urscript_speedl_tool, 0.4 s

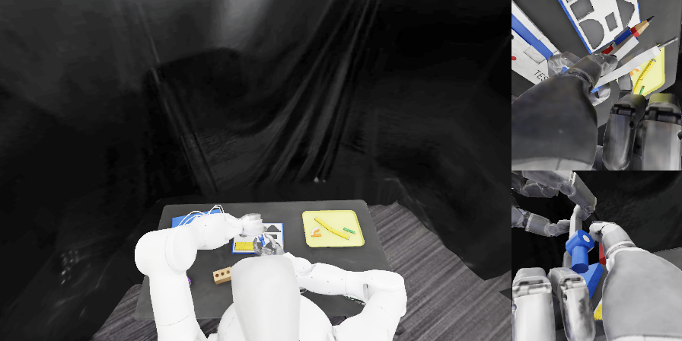R -8 1017 498, -38 -49 78, 92 -28 27, 35, tips -47 -74 200, -45 -117 199, -22 -77 99, -3 -78 93, 16 -85 82. L -23 997 529, 13 86 49, 92 -29 28, 9, tips -44 82 193, -45 99 191, -28 75 100, -8 77 94, 9 86 86. Camera 1231, -2 75 66, 100 3 0

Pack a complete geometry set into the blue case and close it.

speedl(in_tool([0.000, 0.000, 0.000, 0.01, -0.01, 0.00]), a=5) # right
rq_move(255) # right
set_thumb([0.011, -0.022, -0.008]) # right
set_index([0.007, 0.021, -0.006]) # right
set_middle([0.000, 0.000, 0.000]) # right
set_ring([0.000, 0.000, 0.000]) # right
set_little([0.000, 0.000, 0.000]) # right
speedl(in_tool([-0.001, 0.001, -0.001, 0.00, 0.00, 0.01]), a=5) # left
rq_move(255) # left
set_thumb([0.000, 0.000, 0.000]) # left
set_index([0.000, 0.000, 0.000]) # left
set_middle([0.000, 0.000, 0.000]) # left
set_ring([0.000, 0.000, 0.000]) # left
set_little([0.000, 0.000, 0.000]) # left
